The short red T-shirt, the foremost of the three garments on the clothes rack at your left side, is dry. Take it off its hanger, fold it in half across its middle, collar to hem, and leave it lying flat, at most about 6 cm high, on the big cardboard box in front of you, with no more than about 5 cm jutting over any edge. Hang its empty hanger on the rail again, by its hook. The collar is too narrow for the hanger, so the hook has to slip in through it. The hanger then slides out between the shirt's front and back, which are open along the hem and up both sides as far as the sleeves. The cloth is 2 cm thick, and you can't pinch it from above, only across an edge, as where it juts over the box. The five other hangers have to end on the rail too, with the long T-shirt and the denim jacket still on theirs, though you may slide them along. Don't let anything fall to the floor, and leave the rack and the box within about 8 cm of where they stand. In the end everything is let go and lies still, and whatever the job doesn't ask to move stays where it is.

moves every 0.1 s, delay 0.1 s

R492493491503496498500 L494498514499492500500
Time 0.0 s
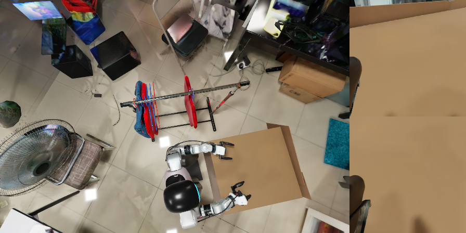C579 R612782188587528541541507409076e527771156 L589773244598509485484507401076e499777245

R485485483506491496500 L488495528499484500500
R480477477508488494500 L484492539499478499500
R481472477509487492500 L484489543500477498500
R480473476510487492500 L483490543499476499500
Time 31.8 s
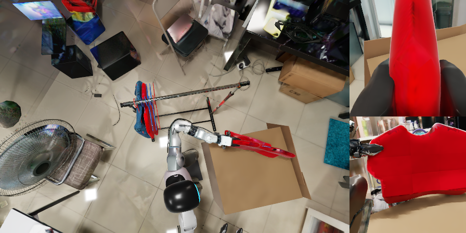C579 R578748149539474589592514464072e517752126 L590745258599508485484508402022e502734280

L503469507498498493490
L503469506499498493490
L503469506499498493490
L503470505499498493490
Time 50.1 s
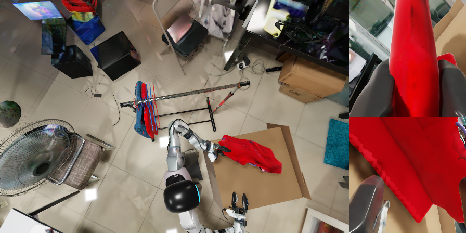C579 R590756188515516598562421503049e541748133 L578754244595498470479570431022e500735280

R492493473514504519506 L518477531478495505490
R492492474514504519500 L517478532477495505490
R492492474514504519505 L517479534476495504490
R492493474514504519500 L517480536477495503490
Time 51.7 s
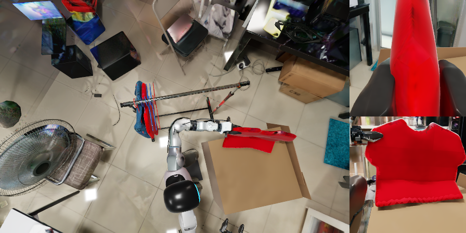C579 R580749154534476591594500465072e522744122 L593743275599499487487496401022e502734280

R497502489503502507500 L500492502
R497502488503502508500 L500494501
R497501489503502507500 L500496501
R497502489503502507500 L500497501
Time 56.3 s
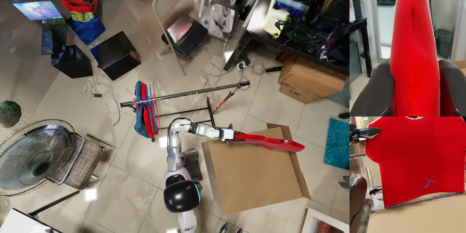C579 R578749149539475588592514463072e518743122 L592731265599495487487501401022e502730280

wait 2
L500494503492500501490
L501486506484500501490
L501480508479499502490
L501475508477499501490
L500471502478500501490
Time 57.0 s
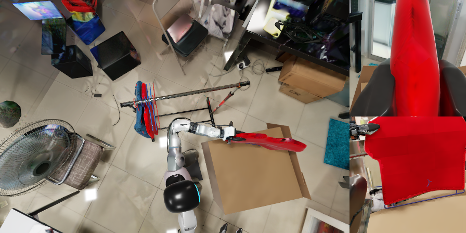C579 R578749149539475588592514463072e518743122 L592727266599495488487484402022e502730280

L499468496478500501490
L497477482483500500490
L495487471488501500490
L493499461494501499490
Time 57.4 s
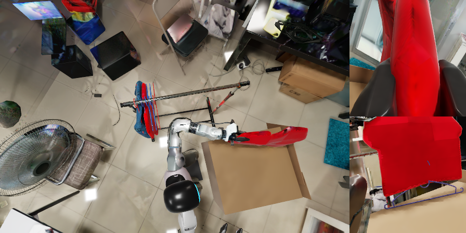C579 R578749149539475588592514463072e518743122 L592719263599493491489461409022e504730280

L493505460497501499490
L495503472
L495507474
L495514471
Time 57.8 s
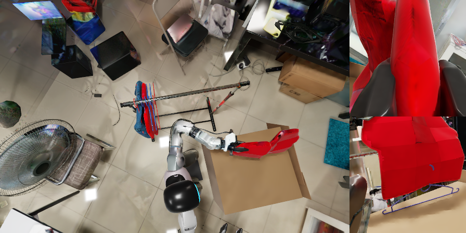C579 R578749149539475588592514463072e518743122 L590720251599493490488456411022e507736279

L496512474e512521494
L495515474501501499490e511523492
L495518473
L495513477502501497490
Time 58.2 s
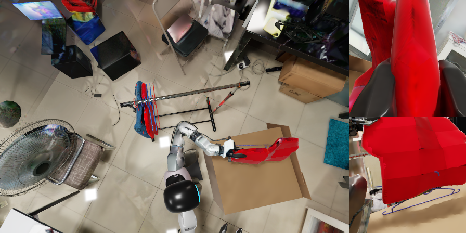C579 R578749149539475588592514463072e518743122 L589725242599493490488455412022e511743277

L495518477502501498490
L495524475502501498490
L496519477502502498490
L495522479503502498490
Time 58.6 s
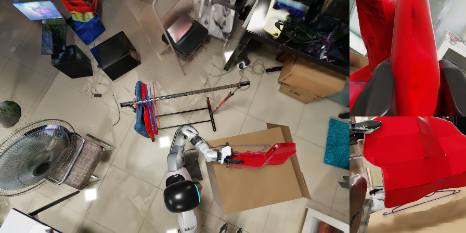C579 R578749149539475588592514463072e518743122 L588731235599491490487455412022e514750273

L495526478502501498490
L495523480
L496525481502501498490
L495529482502502498490
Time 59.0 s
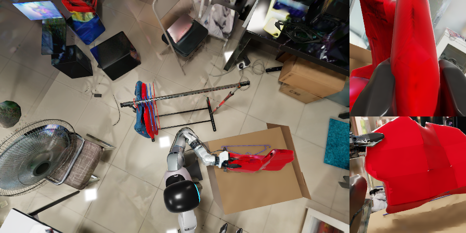C579 R578749149539475588592514463072e518743122 L587739230599490491487456411022e515757269

L496524483502503499490
L495525482502502499490
L495528479502502498490
L495524482501503499490
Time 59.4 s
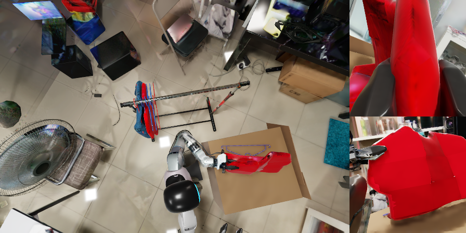C579 R578749149539475588592514463072e518743122 L587748226599490491488456411022e513762265

L494523479502503498490
L493524474501503498490e493518480
L492531468501503499490
L492531468502503499490
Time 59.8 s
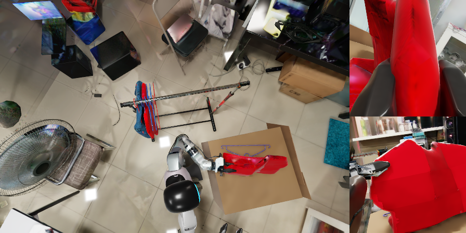C579 R578749149539475588592514463072e518743122 L586758221599490492488455411022e511768259

L493520475502504498490
L493521476500504499490
L493521477499504500490
L492521476499504500490
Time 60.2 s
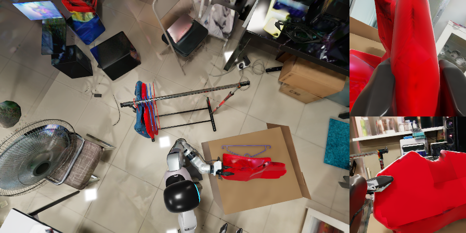C579 R578749149539475588592514463072e518743122 L585766215599489493488456411022e509772253

L493514481500505500490
L493512482500505500490
L493511481499505500490
L492511481499504500490
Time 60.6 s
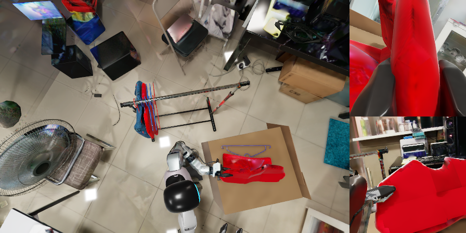C579 R578749149539475588592514463072e518743122 L585771213599489493488455412022e509774249

L492510482499504500490
L492508482499505500490
L493508482499505500490
L492507482499505500490
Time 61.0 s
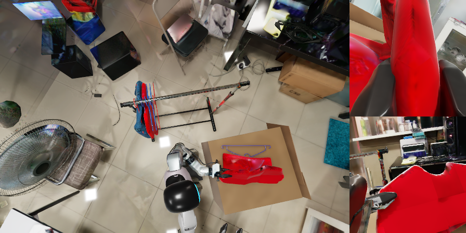C579 R578749149539475588592514463072e518743122 L585774211599489493489454412022e508775246

L492507482499505500490
L493504483499505500490
L493501484499505500490
L493500485499505500490
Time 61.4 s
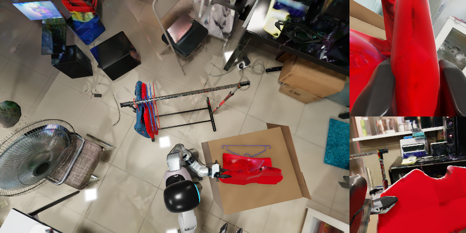C579 R578749149539475588592514463072e518743122 L585776211599489494489453412022e508775245

L493499485499505499490
L493499485499505499490
L493500485500505500490
L494500488500504500490
